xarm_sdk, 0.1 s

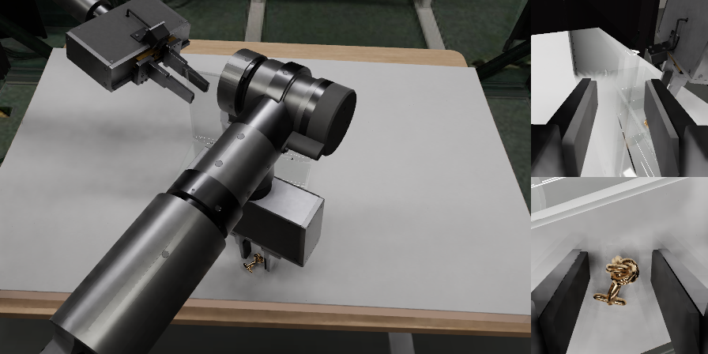R 550 -26 13, 7 2 -100, 52 -85 2, 29. L 558 177 142, 41 -88 -25, -89 -44 8, 23. Camera 380 -334 585, 32 56 -76, 88 -48 2
right.set_servo_cartesian([550.4, -26.4, 13.1, 179.1, -3.9, 31.3])
right.set_gripper_position(307)
left.set_servo_cartesian([557.5, 176.6, 142.5, 163.2, -74.8, -47.5])
left.set_gripper_position(246)

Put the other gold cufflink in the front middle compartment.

right.set_servo_cartesian([550.2, -26.0, 13.2, 179.0, -4.0, 31.3])
right.set_gripper_position(216)
left.set_servo_cartesian([556.0, 175.2, 143.8, 162.7, -75.0, -47.2])
left.set_gripper_position(236)
